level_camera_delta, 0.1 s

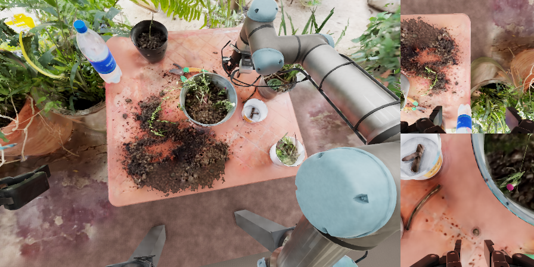R 200 695 447, -1 100 0, -100 -1 5, 34. L -290 360 15, -8 89 44, -99 -2 -14, 87. Camera 773, 8 96 25, 100 -8 0

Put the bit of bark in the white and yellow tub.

R464516529500455499501
